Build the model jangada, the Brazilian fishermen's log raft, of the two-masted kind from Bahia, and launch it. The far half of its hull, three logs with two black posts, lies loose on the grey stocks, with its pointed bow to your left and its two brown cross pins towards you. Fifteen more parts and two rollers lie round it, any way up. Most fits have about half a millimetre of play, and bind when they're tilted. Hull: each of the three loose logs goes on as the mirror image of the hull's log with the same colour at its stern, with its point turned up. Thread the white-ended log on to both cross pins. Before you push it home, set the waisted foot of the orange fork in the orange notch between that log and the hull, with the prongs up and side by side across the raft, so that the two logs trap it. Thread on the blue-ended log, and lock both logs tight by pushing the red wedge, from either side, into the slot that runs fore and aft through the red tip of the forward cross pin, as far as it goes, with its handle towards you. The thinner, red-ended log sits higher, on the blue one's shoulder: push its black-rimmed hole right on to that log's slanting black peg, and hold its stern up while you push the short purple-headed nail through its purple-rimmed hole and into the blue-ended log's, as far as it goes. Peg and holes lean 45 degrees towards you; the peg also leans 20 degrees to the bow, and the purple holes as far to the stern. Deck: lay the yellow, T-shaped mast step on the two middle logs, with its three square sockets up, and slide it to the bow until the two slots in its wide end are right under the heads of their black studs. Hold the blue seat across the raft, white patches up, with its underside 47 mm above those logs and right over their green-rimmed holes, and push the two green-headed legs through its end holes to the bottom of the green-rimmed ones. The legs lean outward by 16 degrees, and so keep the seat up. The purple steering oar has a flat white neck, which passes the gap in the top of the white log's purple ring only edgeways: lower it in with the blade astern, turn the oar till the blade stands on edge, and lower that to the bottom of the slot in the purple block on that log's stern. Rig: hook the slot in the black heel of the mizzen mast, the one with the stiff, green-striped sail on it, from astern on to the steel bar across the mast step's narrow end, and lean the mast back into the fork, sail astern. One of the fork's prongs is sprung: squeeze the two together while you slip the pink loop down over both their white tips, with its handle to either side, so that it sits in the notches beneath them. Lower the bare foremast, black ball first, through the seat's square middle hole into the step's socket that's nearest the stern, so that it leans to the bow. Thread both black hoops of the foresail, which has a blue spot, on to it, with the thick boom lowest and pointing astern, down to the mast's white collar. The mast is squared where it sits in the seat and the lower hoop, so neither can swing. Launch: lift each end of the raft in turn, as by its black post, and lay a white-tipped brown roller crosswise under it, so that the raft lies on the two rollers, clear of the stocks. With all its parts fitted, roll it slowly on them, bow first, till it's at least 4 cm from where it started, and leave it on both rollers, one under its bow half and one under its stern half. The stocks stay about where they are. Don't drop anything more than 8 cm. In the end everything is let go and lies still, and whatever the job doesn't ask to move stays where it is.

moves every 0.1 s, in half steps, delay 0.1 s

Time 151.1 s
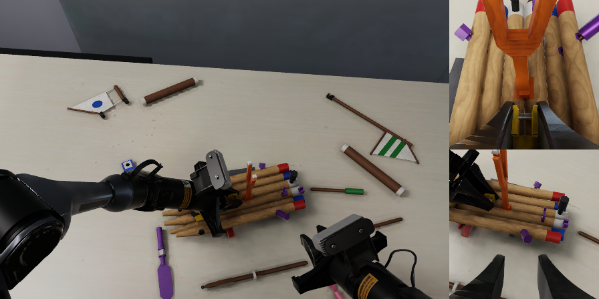C557 R535648305463555575590500544026 L505673333575563521526502403018

L488494499
L486496497
L486494499
L490500499
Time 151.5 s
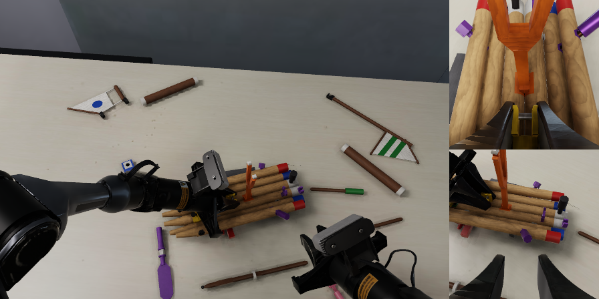C557 R535648305463555575590500544026 L504673332575563521526501403018

L492504501
L494504501
L494502503
L494504503
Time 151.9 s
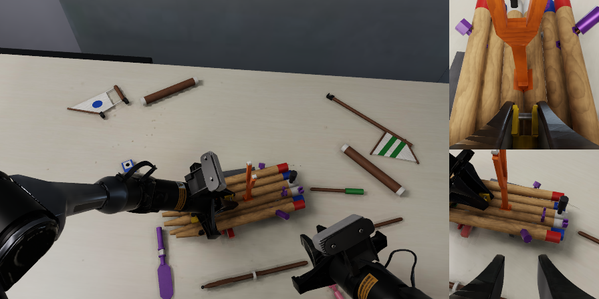C557 R535648305463555575590500544026 L503673332575562521525502403018

L494504503
L494504503
L494504503
L496504502
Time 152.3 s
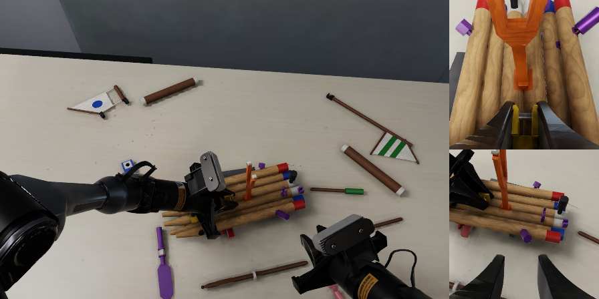C557 R535648305463555575590500544026 L503673332576562521525502403018

L496504502
L496504502
L496504502
L496504500
L498504500
hold
